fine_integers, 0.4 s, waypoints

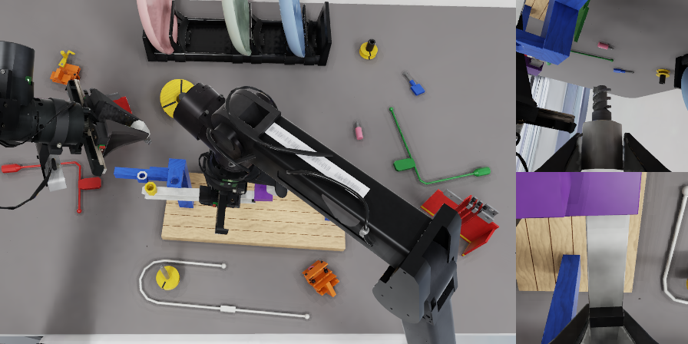R 277 50 152, 2 22 -98, -100 5 -1, 12. L 339 157 249, 25 -79 -57, 90 40 -16, 20. Camera -5 9 853, 42 -4 -91, 0 -100 4
27705,4987,15166,-20443,21505,2114,1163,33944,15714,24936,11656,19757,-8039,2031

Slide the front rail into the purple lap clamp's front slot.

27588,2788,15200,-20246,21563,2118,0,33898,15689,24871,11849,19704,-7976,0
